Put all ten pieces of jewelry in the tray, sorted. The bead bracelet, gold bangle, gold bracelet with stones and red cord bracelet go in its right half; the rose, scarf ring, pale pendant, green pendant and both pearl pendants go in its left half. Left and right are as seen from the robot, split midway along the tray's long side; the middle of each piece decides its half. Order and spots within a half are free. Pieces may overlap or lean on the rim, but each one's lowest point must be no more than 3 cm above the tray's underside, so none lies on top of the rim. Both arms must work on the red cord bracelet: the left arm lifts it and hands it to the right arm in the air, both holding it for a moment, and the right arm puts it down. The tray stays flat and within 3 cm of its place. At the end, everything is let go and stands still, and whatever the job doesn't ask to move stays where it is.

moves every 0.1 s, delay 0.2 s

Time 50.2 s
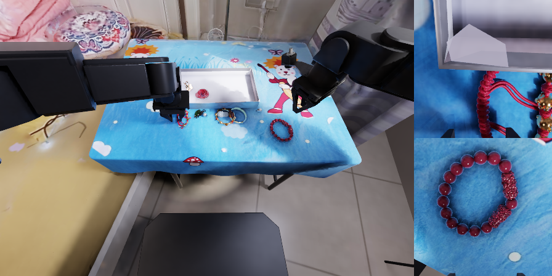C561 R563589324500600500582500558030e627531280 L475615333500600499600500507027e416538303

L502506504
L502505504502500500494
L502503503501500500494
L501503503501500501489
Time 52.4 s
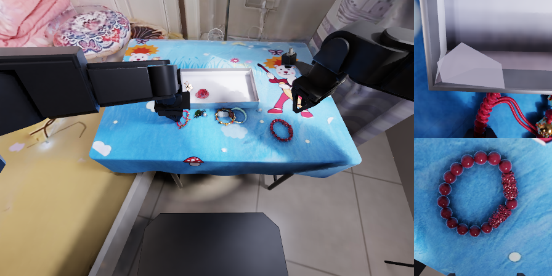C561 R563589324500600500582500558030e627531280 L475616334501600499600499507006e417540303

R490497502499505504500 L500491501
R477494504498508507500 L501476502
R464490507497510511500e485493519 L501463502
R471492506499506508500e488487517 L502467505503502499500
R479490509500505504500 L503474502502502495500
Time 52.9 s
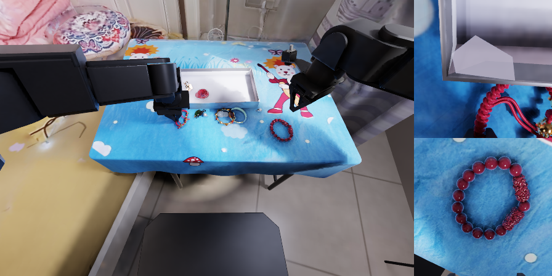C561 R555588324488599495587512547030e625531282 L475611334500600499600501508006e416538303

R473490509498509507500 L502479497500501492500
R468491507498508508500 L502478497500501492500
R464489509499508509500e482495519 L508478498500502489500
R465490508497510510500e482493517 L513478498500502486500
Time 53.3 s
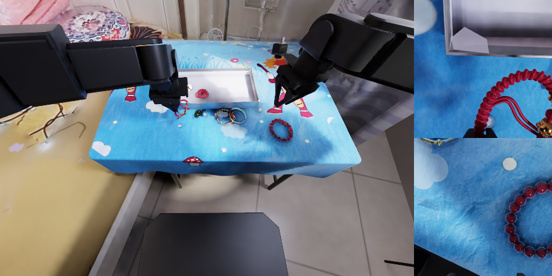C561 R545584326481598496590519538030e619529288 L476603335506600501600494507006e413533302

R472489512499508506500 L510480499501501486500
R469489512499508507500 L514487495500502486500
R465488511498510509500 L519489495500502485500
R467489509498509509500 L520488497500502486500
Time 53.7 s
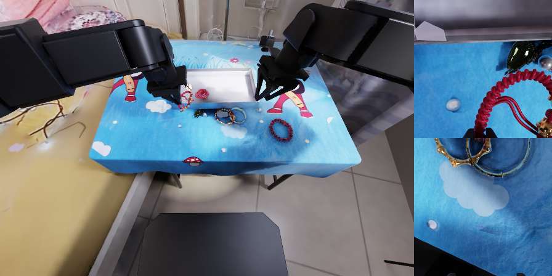C561 R534582328471595494592530527030e614530293 L480597336522597501597477505006e409534299

R466493506496509510500 L522489497500502485500
R467496505495511511500e481519509 L525491498500502484500
R472497505496508509500 L520495497500501487500e501523493
R475499504497506507500 L514496498500500491500e501519494
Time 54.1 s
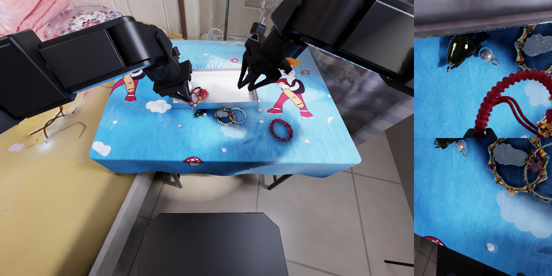C561 R520576332456590498589544511030e606534298 L490593335544590501590456501006e407541296

R479502505497508507500 L513496498500501493500
R481504501496506506500 L511495500500501494500
R484507500497503504500 L507496500500501497500
R488508502 L503498499
